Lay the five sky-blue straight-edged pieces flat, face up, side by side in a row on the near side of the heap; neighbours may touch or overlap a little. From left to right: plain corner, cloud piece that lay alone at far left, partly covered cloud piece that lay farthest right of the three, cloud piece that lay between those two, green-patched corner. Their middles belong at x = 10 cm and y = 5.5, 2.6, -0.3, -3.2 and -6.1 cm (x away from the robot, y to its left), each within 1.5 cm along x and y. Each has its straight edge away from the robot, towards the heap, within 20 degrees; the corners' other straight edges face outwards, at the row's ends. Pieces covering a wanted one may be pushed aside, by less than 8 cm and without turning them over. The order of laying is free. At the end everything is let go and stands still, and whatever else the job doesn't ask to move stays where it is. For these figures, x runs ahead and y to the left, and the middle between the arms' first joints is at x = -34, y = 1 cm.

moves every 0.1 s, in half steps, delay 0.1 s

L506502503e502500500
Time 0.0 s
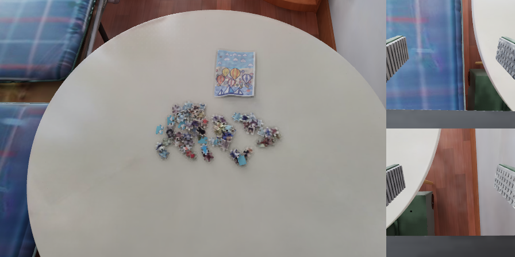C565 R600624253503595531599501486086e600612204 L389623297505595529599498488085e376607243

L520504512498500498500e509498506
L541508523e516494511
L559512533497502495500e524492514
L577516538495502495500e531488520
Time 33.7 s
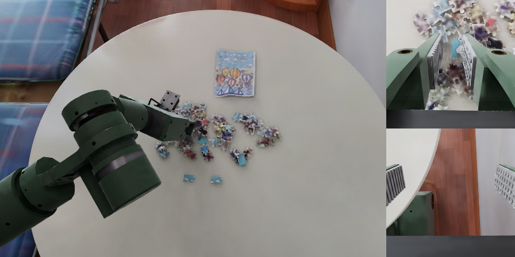C565 R600624253503595531599501486086e600612204 L489651325520590539589499455024e415596247

hold
hold
hold
hold
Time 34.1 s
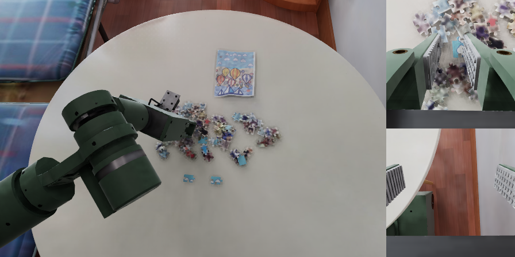C565 R600624253503595531599501486086e600612204 L489651325520590539589499455024e415596247

hold
L500498498
L498496498
hold
hold
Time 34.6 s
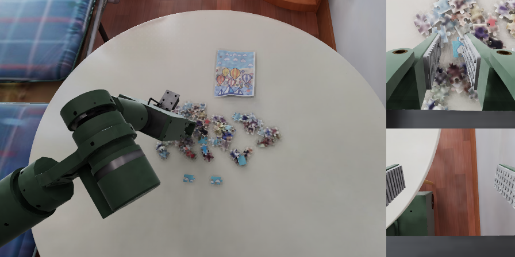C565 R600624253503595531599501486086e600612204 L489651325520590539589499455024e415596247

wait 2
L502500498500498500500
L503500496500496500500
L503500496500496500500
L505500497500494500500
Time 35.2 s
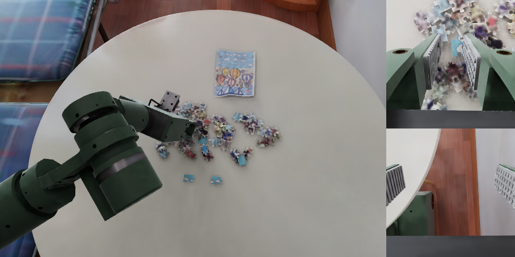C565 R600624253503595531599501486086e600612204 L489651325520590539590499457024e416596247

L505500497
L505500497500496500500e499494508
L504500499500494500500e498492510
L504498501500494500500
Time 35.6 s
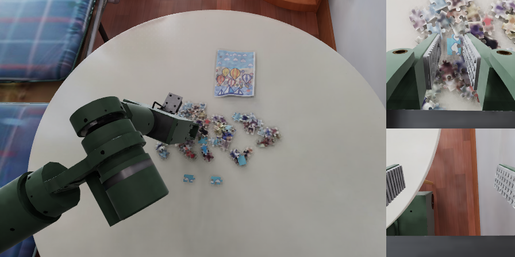C565 R600624253503595531599501486086e600612204 L490651324518590540592499460024e417596247

L504498499
L504498499500496500500
hold
hold
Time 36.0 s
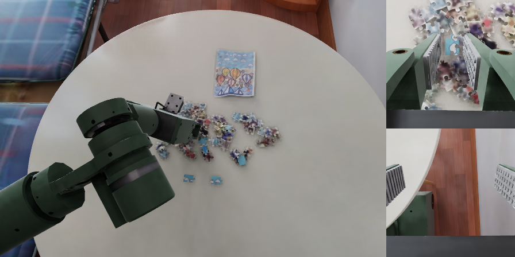C565 R600624253503595531599501486086e600612204 L491651324517590540593499463024e417595247

hold
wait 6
L500502500500500500491
L500502500500500500491
L500504500500500500493
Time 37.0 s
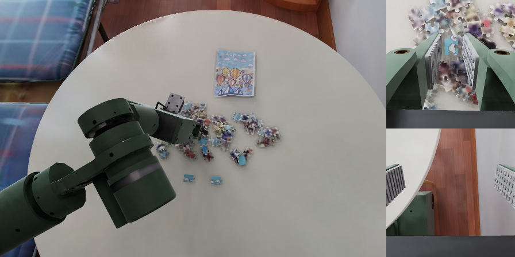C565 R600624253503595531599501486086e600612204 L491651324517590540593499463018e418595247

L500506500
L500504500
L500504500
L500504500500500500495
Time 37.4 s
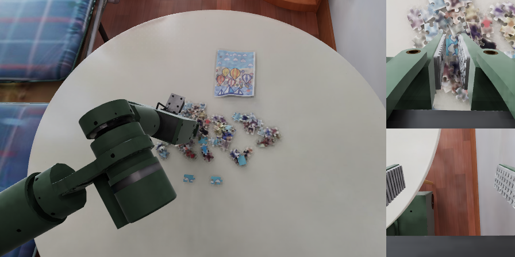C565 R600624253503595531599501486086e600612204 L491651324517590540593499463013e418595247

L498504500500500500495
L498504500
hold
L498500498
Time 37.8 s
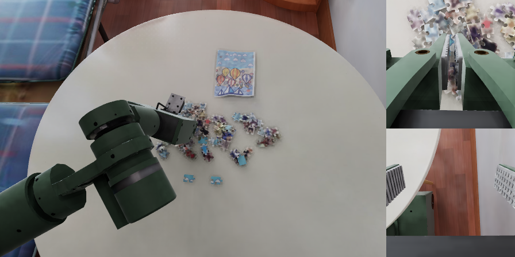C565 R600624253503595531599501486086e600612204 L491652324517590540593499463005e417595247

L494498497
L494494497e490500508
L496490497e492498509
L496480497
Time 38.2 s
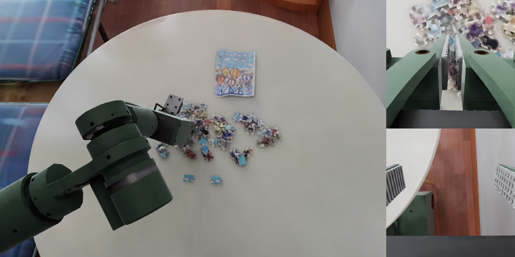C565 R600624253503595531599501486086e600612204 L490651323517590540593499463005e416595248

L497474495
L498480498
L502492500
hold
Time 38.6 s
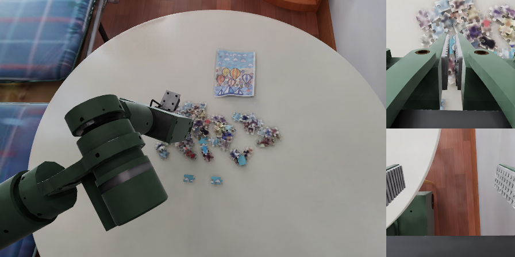C565 R600624253503595531599501486086e600612204 L489647323517590540593499463005e416595248

hold
hold
L500500498500500500519
L502500498500500500519
L502502500500502500514
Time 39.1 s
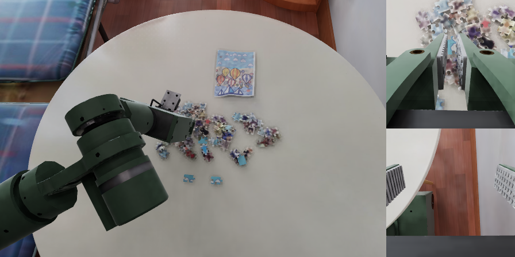C565 R600624253503595531599501486086e600612204 L490647323517590540593499463015e416595248

L502502498500506500500
L502504498500508500500
L502506500500508500500
L502504500500506500500
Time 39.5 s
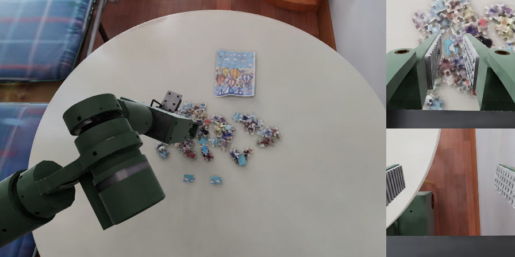C565 R600624253503595531599501486086e600612204 L490648322519590539591499458022e416595249

hold
hold
hold
hold
L500504500500492500478
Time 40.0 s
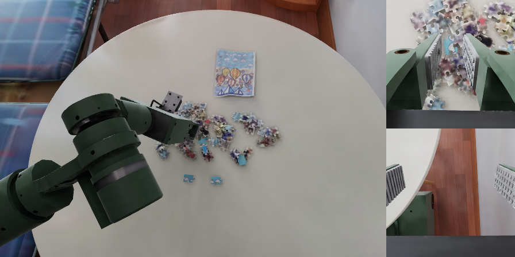C565 R600624253503595531599501486086e600612204 L490648322519590539591499458022e415595249

L500508502500484500478
L499508504500482500489
L499506504500482500500
L502508502500490500500
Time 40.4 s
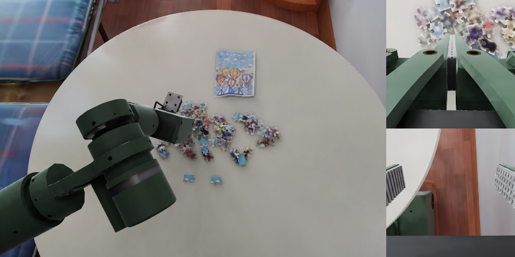C565 R600624253503595531599501486086e600612204 L490649323515590541595499469000e418594248

L502510502
L500508502
L500506500
L500508500
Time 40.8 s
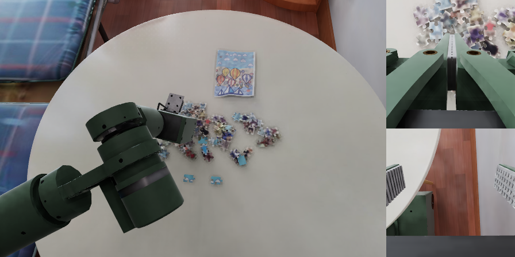C565 R600624253503595531599501486086e600612204 L490651324514590542596499471000e419594247

L500506500
L500504500
L498504502
L494502501
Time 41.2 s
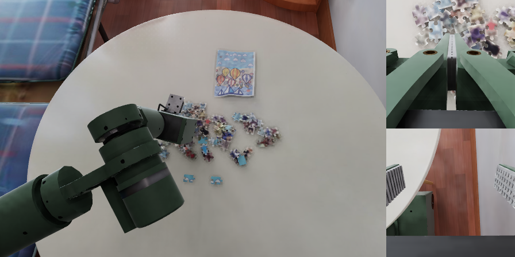C565 R600624253503595531599501486086e600612204 L490652324514590542596499471000e419594247

L496502501
L496502501
L494500501
L494502501
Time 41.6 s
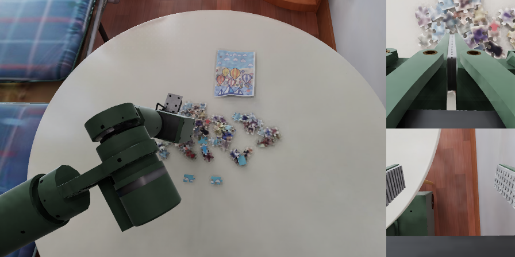C565 R600624253503595531599501486086e600612204 L489652325514590542596499471000e418594247

L496502499
L496502499
L496502501
L498498500
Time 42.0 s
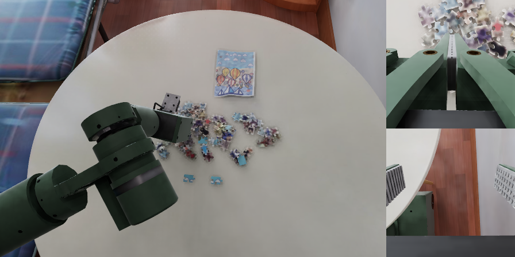C565 R600624253503595531599501486086e600612204 L489652325514590542596499471000e417595247

L498494498
L500494498500500500523
L503494496500500500523
L502498498500500500521
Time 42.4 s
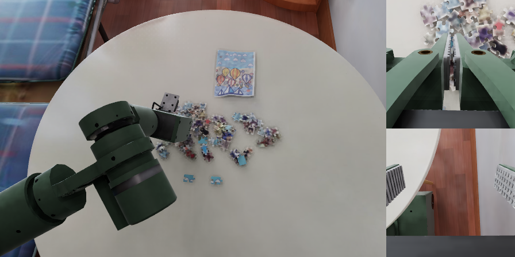C565 R600624253503595531599501486086e600612204 L488651324513590542596499471010e417595247

L502500500500500500506
hold
hold
hold
L498502498500496500492
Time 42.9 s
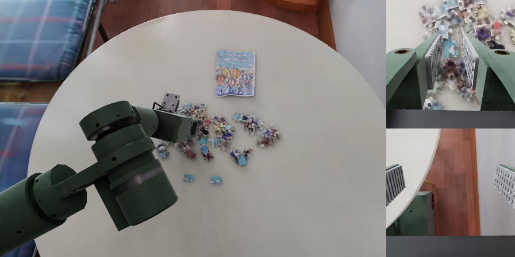C565 R600624253503595531599501486086e600612204 L488651324513590542596499471022e418595247

L496504497500490500492
L498504498500494500494
L500504500
L500506500
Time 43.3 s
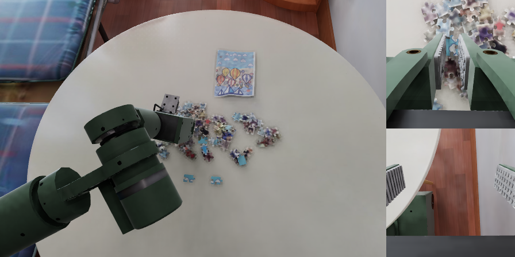C565 R600624253503595531599501486086e600612204 L488651324512590542597499475012e418595247

L500506498
L500504500500500500496
hold
hold
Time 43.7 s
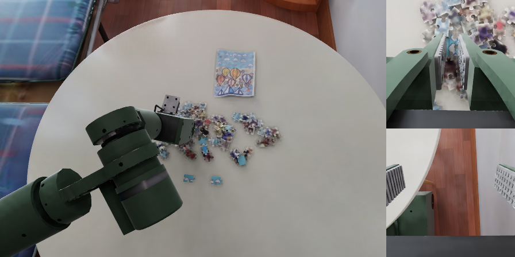C565 R600624253503595531599501486086e600612204 L488652324512590542597499475010e418595247

hold
L500498498
L500494498
L500488498
L500484498
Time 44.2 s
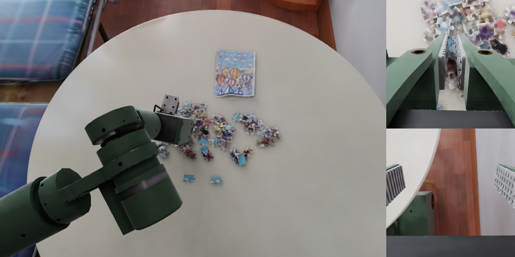C565 R600624253503595531599501486086e600612204 L488651324512590542597499475008e418595247

L498480498
L499476496
L500486498
Le494496509
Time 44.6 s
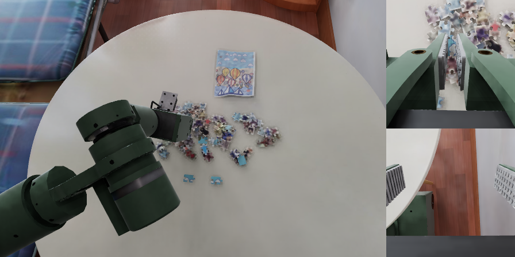C565 R600624253503595531599501486086e600612204 L488647323512590542597499475008e419594247

Le495496507
hold
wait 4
L502500498500504500500e500498502
L509500495500512502500e495496507
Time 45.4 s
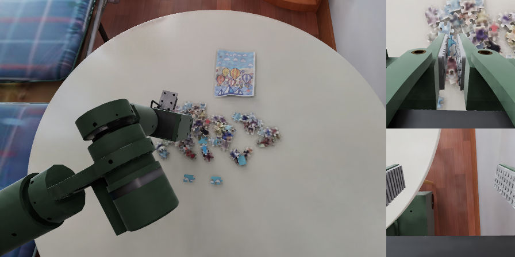C565 R600624253503595531599501486086e600612204 L488647323512590542597499474008e418594248

L518502491497524504500e491492515
L527502486497536506500e484488522
L530504481499544506500e479486527
L531504475497552506500e474486530
